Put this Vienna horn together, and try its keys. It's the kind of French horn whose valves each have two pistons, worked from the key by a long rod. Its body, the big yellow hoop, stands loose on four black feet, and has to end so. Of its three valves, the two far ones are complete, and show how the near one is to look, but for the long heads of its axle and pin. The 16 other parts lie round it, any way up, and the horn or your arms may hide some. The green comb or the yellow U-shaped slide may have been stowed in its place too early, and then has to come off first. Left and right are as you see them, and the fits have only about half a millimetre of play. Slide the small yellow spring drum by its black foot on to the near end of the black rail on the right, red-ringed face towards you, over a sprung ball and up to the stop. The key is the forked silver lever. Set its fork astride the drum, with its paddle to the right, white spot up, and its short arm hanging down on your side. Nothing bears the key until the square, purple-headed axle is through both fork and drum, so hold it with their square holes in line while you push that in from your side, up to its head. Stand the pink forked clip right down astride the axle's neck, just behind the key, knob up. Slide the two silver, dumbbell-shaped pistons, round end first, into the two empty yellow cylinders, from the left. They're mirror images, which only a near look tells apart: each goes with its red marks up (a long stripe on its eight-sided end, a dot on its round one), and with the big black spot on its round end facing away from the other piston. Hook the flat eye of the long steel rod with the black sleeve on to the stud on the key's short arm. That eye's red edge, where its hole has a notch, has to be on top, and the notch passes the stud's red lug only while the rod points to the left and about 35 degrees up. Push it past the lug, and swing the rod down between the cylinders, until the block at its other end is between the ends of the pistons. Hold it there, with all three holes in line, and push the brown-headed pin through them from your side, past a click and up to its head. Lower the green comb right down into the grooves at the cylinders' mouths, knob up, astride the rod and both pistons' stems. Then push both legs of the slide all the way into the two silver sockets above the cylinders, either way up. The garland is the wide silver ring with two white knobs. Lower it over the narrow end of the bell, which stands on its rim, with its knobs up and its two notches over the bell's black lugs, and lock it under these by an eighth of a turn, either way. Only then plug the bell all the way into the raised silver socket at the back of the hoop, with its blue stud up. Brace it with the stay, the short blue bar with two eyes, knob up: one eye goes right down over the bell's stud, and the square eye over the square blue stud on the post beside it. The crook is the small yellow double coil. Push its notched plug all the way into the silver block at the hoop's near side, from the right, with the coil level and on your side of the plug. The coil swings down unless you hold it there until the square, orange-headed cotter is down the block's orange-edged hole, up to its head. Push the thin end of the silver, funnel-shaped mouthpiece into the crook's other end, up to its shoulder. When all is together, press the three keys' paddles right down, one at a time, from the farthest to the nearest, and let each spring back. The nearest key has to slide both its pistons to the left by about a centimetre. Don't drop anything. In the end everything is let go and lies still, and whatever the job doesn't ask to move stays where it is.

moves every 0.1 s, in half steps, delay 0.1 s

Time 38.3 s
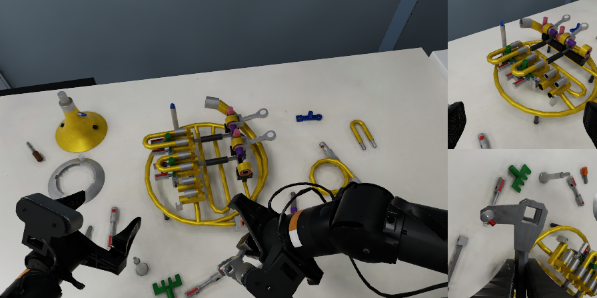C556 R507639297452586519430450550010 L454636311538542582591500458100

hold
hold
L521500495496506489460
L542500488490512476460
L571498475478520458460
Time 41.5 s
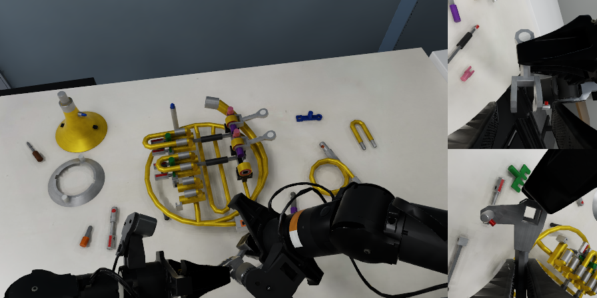C556 R507638297452586519430450551010 L498637286591535523541413473045

L515504504
L512502504
L512504504
L514506504
L510504504
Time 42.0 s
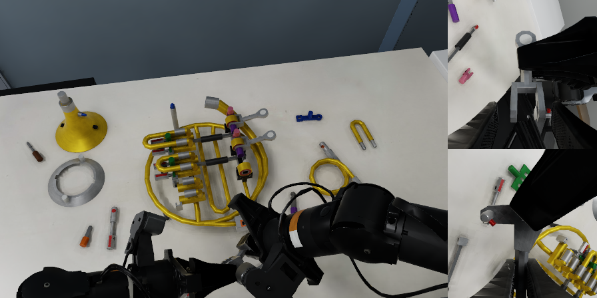C556 R507638297452586519430450551010 L501638287591536523541413473045

L506502503
hold
hold
hold
hold
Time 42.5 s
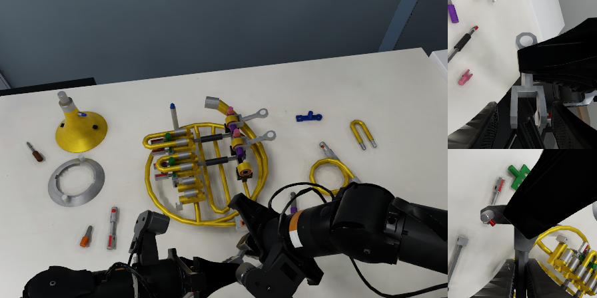C556 R507638297452586519430450551010 L502638288591536523541413473045

L500500498502502500479
L500500498502502500479
L500500500500502500489
hold
hold
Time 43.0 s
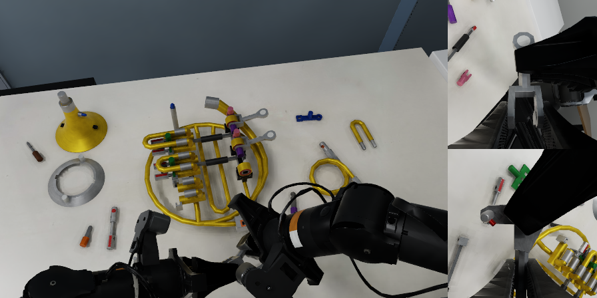C556 R507639297452586519430450551010 L502638287591535523541413472027

hold
L500502498500500500474
L500502498500500500474
L500502498500500502474
hold
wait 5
